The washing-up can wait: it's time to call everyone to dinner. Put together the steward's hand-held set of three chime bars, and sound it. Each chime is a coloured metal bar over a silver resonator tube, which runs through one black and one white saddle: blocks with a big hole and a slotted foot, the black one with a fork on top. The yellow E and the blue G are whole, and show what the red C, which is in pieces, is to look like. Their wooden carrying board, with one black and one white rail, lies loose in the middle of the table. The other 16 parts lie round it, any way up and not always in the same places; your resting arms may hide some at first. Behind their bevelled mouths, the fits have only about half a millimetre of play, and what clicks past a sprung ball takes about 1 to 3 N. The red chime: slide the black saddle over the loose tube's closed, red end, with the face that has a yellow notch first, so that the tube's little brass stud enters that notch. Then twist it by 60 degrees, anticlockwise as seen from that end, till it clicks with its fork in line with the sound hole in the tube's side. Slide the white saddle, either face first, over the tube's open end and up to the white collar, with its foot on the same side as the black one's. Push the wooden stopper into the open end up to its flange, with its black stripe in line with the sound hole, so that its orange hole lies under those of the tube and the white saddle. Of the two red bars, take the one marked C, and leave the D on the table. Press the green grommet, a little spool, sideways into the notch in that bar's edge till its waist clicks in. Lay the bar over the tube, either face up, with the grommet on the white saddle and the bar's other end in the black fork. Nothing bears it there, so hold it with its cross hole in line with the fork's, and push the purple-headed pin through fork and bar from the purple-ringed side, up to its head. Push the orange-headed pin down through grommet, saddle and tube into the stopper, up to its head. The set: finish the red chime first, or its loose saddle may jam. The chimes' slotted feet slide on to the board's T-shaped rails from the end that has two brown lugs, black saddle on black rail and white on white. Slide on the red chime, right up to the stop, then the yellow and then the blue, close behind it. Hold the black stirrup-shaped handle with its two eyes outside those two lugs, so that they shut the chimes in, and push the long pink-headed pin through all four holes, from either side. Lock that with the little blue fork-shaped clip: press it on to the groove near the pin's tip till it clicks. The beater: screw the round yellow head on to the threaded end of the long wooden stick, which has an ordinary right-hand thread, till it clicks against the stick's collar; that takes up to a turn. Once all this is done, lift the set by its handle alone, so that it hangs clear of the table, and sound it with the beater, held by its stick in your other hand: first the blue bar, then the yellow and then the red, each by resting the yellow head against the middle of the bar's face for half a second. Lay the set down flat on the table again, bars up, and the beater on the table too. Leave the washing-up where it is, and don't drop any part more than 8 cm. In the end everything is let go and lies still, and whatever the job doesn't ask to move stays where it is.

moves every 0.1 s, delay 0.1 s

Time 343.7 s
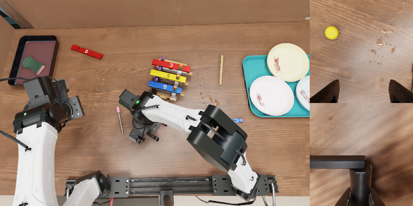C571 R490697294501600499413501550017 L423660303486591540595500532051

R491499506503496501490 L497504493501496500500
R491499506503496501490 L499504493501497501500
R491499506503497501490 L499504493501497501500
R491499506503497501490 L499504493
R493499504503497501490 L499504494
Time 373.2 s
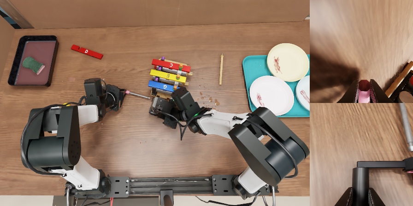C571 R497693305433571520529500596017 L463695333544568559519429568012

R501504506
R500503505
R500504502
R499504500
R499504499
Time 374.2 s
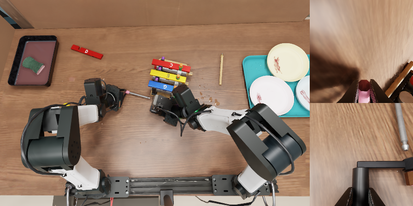C571 R498694308433572519528501596017 L463695333544568559519429568012

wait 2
L502498500500500501490
L503497500500499502490
L503495501501498503490
L504496501501498504490
L502499499500498503490
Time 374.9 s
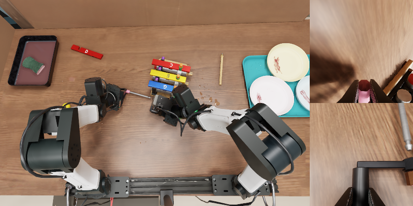C571 R498694308433572519528501596017 L464694334543568560520428567012

L500502498499497502490
L499504498498497501490
L499505497498498501490
L500505497
L500505497
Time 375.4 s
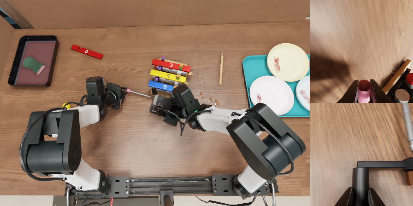C571 R498694308433572519528501596017 L464693334541568561521428566012

L500504497
L500504497
L500504497
L500503497
L500503496
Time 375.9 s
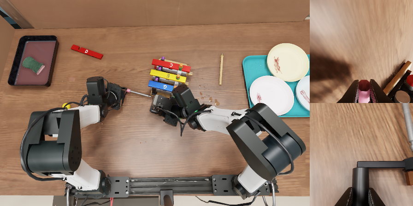C571 R498694308433572519528501596017 L464693334540568561521428567012

L500503497
L500503497
L500502497
L500502498
hold
hold
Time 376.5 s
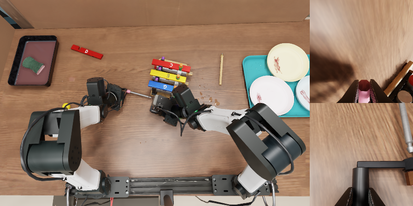C571 R498694308433572519528501596017 L464694333540569561521429567012

hold
L503501499
L506501498
L506501498
L503499500
L500498502
L500498502
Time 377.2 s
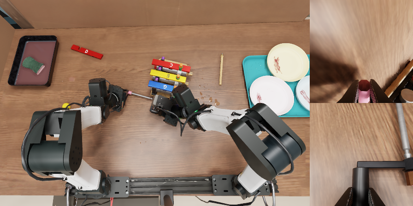C571 R498694307433572519528501596017 L465694332540570559521430568012

L500498502
L500498502
L500498502
L500498502
L500498501
L501498501
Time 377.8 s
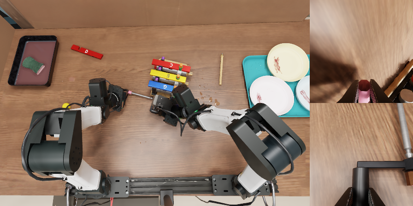C571 R498694307433572519528501596017 L465694332540569560521429568012

L502499500
L503499500
L503499499
L502499499
hold
hold
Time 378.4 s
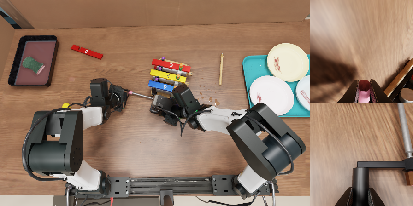C571 R498694307433572519528501596017 L466694332540569560521429567012

hold
L501500500
L502501499
L503501499
L504501499499499500490
L505500498
L506500498
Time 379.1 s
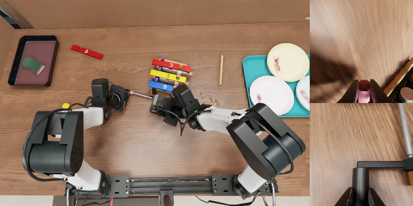C571 R498694307433572519528501596017 L468694332540569560521429567012

L505500498
L505501499
L505500499
L504500499
L502500499
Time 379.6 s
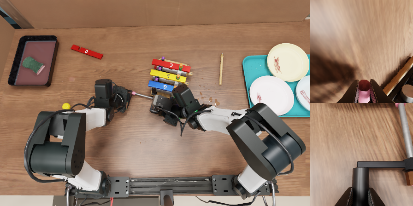C571 R498694307433572519528501596017 L470694331539569560521429568012

hold
hold
hold
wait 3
R500500500500500500522
R500499501500500500522
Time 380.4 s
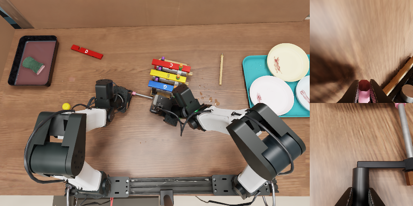C571 R497694308433571519528501596018 L470694331539570560520430568012

R500500501500500500517
R503503500
R506500498
R509496497
R516486495
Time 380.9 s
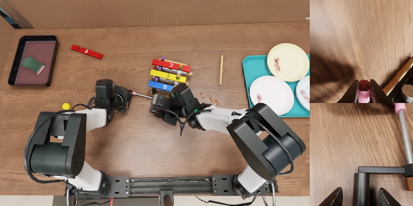C571 R497693308432571518527502596037 L470694331539570560520429568012

R521474495
R524470493503502499500
R526475487503501498500
R528492479504502495500
R529502477506503492500
